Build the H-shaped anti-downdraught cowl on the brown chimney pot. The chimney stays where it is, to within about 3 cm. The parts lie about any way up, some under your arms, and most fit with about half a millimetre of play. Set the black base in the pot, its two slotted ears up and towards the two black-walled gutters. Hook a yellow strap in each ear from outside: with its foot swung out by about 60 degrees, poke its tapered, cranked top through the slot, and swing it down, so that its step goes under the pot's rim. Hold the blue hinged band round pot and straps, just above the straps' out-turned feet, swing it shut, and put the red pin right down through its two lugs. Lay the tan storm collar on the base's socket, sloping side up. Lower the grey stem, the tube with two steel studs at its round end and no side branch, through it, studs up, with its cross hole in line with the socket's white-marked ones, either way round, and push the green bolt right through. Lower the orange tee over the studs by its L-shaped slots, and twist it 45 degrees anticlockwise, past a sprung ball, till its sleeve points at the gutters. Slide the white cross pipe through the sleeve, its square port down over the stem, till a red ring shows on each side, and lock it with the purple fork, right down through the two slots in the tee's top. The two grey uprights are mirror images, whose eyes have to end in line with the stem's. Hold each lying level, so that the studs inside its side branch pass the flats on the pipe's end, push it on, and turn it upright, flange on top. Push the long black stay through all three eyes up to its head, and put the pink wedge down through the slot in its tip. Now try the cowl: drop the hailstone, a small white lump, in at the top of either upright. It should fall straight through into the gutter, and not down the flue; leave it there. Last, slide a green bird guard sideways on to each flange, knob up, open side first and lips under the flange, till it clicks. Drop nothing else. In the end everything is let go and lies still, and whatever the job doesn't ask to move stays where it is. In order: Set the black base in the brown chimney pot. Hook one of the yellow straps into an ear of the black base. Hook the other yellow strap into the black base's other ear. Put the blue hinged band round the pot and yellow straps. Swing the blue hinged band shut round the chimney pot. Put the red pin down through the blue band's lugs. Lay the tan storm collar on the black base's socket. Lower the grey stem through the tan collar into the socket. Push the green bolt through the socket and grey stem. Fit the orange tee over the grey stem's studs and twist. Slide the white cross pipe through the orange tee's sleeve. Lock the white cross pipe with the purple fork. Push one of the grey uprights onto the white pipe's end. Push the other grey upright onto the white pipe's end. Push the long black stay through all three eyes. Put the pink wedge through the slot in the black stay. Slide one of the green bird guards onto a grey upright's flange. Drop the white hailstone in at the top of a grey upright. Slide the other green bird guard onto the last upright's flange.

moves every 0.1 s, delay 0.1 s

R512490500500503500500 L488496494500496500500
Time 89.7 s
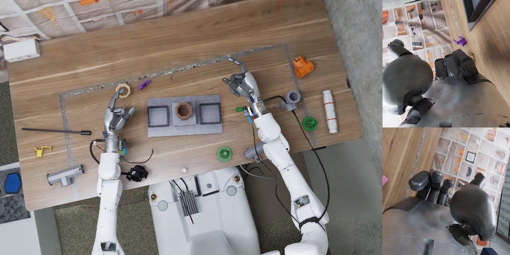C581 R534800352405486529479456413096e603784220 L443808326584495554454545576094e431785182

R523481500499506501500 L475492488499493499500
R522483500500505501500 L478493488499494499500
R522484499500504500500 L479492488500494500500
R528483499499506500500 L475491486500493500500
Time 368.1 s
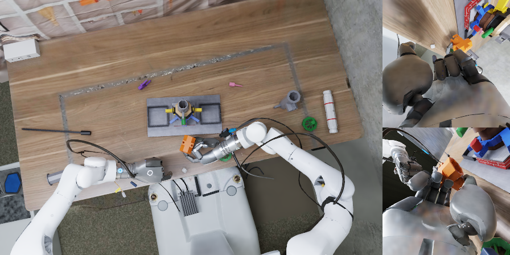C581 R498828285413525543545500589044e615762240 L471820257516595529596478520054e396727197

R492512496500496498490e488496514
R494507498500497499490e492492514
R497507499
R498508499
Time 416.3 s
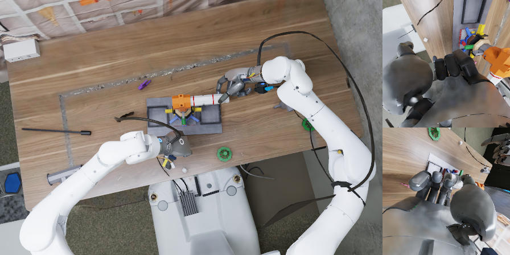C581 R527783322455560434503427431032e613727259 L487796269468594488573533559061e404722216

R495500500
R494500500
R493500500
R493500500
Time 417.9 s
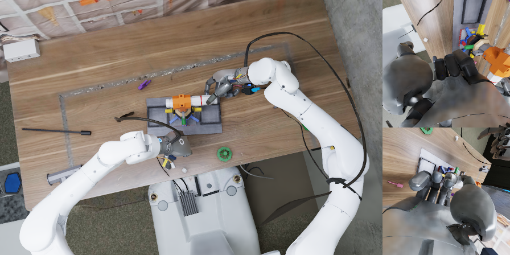C581 R516783322455560434503427431032e608726262 L487796269468594488573533559061e404722216

R494500501
R493500501
R494500500
R494500500
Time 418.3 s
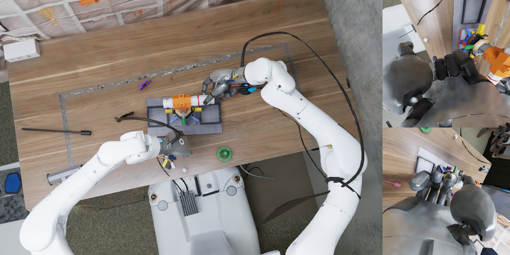C581 R514783321456561434503427431032e607725263 L487796269468594488573533559061e404722216

R493500500
R493501500
R494501501
R494501501
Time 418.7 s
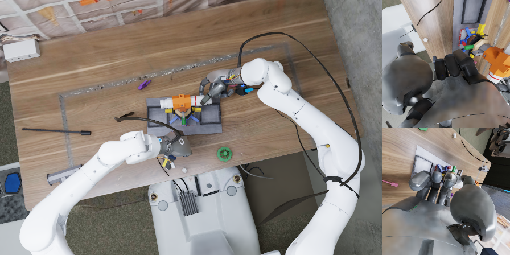C581 R511783321456561434503427431032e605726263 L487796269468594488573533559061e404722216

R494501500
R494501500
R494501500
R494501501
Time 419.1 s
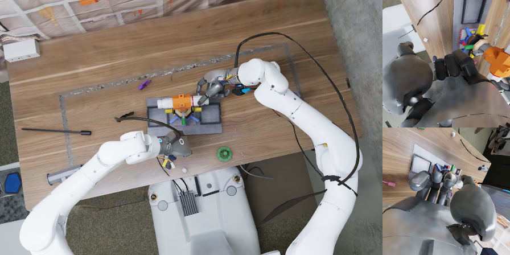C581 R509783321456561434504427431032e604726264 L487796269468594488573533559061e404722216

R495501501
R498501501
hold
hold
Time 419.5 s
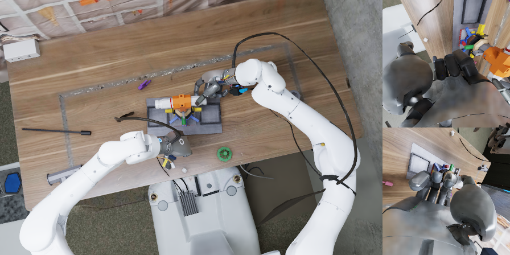C581 R507783321456560434504427431032e603726264 L487796269468594488573533559061e404722216

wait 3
R502501501
R504501501501500502490
R505502500501500503490
R505502500500500504490
R503502500
hold
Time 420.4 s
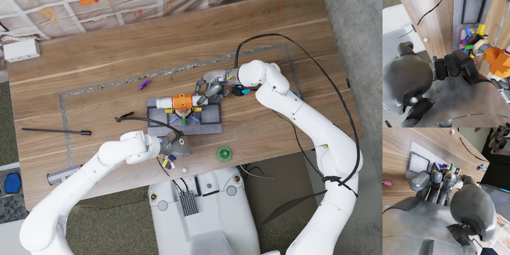C581 R508784321454559434506428431032e605727263 L487796269468594488573533559061e404722216

hold
hold
R502500500
R503500500
hold
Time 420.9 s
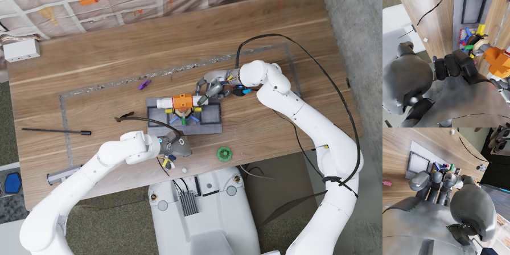C581 R509784321453559434507428431032e605727263 L487796269468594488573533559061e404722216

hold
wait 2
R500500500500500500514
R499501501
R499502501500501500507
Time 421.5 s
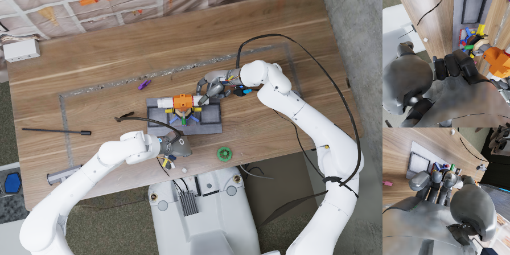C581 R509784321453559434507428431035e606728263 L487796269468594488573533559061e404722216

R499502501
R499501500500500500506
R499501501500500500508
R499501501500500500510
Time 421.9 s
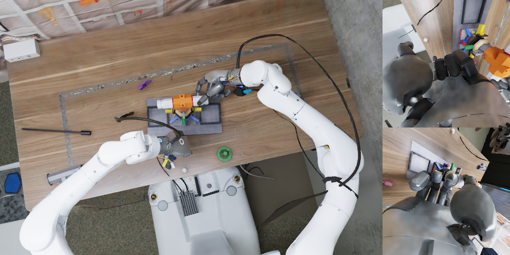C581 R509784322452559435506428431040e606728263 L487796269468594488573533559061e404722216

R499501500500499500508
hold
hold
R498501499
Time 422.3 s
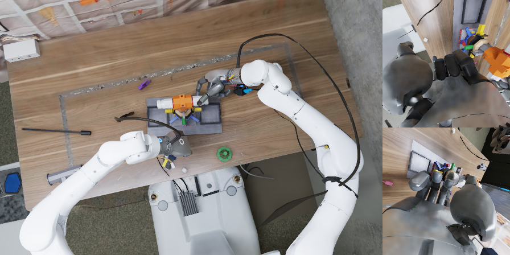C581 R509784322453559435506428431048e605728263 L487796269468594488573533559061e404722216

R498500499
hold
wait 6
R502490506 L497504501500496496500
R503480512 L494507503500492492500
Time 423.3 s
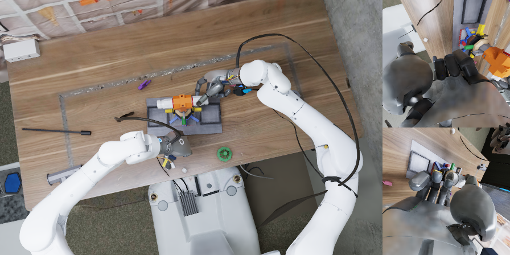C581 R509784322453559434506428431048e605727263 L487796269469594487573532560061e404722215

R502471520502500500500 L490511505500489490500
R502468523504499500500 L490511507501488489500
R501476518504499500500 L492509505500491492500
R496490515509498500500 L491510507500490492470
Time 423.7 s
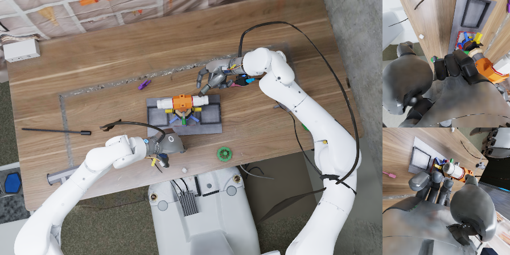C581 R510774329454561435507430429048e602723265 L484799271484598485568522570061e400725207

R492502514515495499500 L491510512501487489470
R490507512517493499500 L484514516501484488489
R491509511517493499500 L484515518501485488500
R491511512517493499500 L483515521501485489500
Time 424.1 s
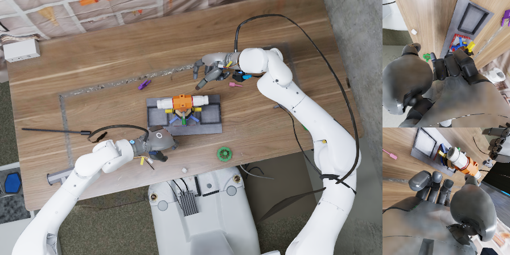C581 R507774335459574447511446417048e601723265 L480803277502599485557511582031e397728200

R490511512517493499500 L483515524501484489500
R490511512516492498500 L482515525500483489500
R490511512516491498500 L482516526500483489500
R489511513516490499500 L481516527501483490500
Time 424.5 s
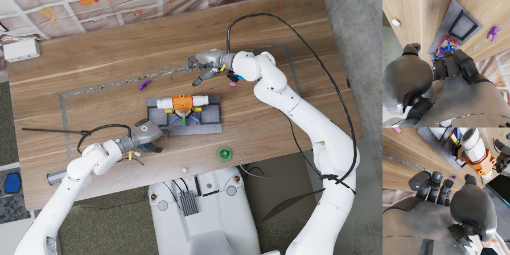C581 R503777341466586463520468407048e601725265 L474807287522597490538501592031e397732196

R489512513515490498500 L482517527501483491500
R489513514514490498500 L483516527500483491500
R487512515514489498500 L484516528500483492500
R488512516513489498500 L483516530501483493500
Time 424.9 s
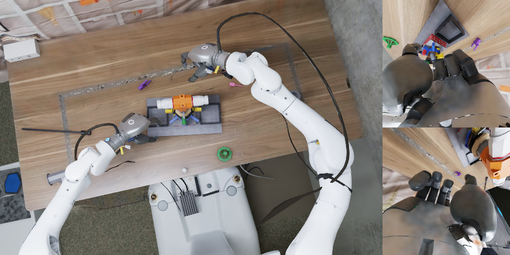C581 R499781347473594478533488406048e598727266 L467813299536593498515496599031e398737195

R488512516513488497500 L484515530501483493500e506519502
R493508510508493498500 L490510518500489496500e504514500
R495505508505495499500 L490508519500489496500
R495504509505494499500 L488507528501486494500
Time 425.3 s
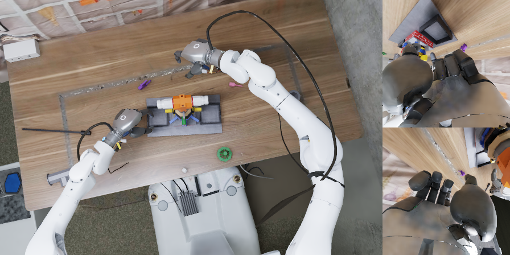C581 R495785352478597489545500411048e592728268 L462818309543590507494495600031e400742196

R495504507504495499500 L490508521500489496500
R498502503 L489510521500490498500
R500500501 L487508529500487497500
L488508528500488497500
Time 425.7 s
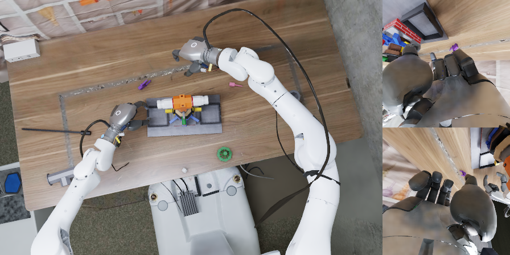C581 R494786354480598492550504413048e588728269 L457821318546588515477495597031e402746199

L488508528500489498500
L487508531500487498500
L487508532500487498500
L488508530499489498500
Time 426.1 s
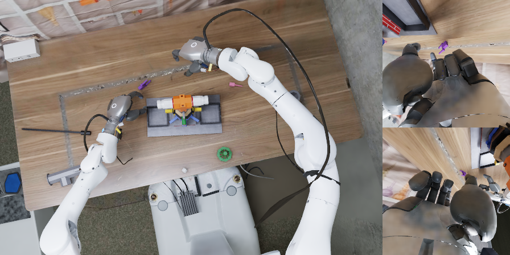C581 R494786354479598492550504413048e588728269 L452824330546586523460497592031e406750204

L487507528499490499500
L488504525500491499500
L491502521500492499500
L494501515500494500500
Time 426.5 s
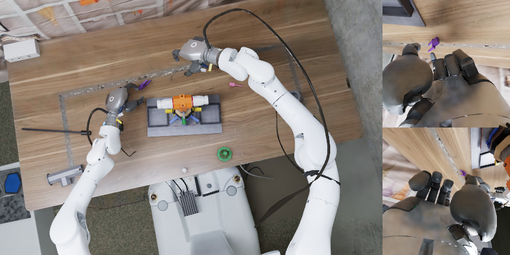C581 R494786354479598492550504413048e588728269 L448827340544585528448499586031e411753210

L495501512500496500500
L496500511500497499500
L496500511500497499500
L497500509
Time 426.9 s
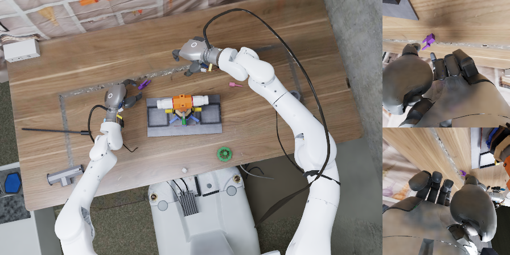C581 R494786354479598492550504413048e588728269 L446828344543585530444500583031e414755213

L497500508500498500500
L497500508500497500500
L498500509500497500500
L499499506
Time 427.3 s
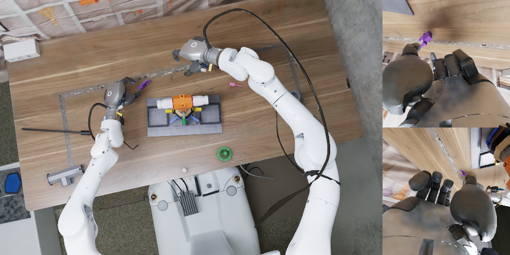C581 R494786354479598492550504413048e588728269 L445828347542585531441500581031e416755215

L499498504
L499498502
L500498502
L501498501
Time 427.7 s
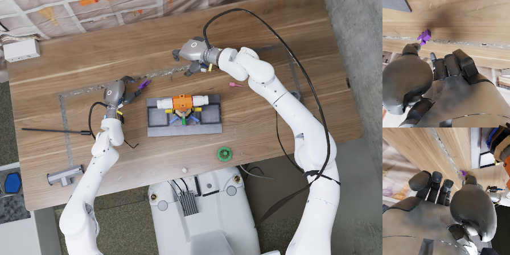C581 R494786354479598492550504413048e588728269 L444828348542585531440500580031e417755216

L501498501
L501498501
hold
hold
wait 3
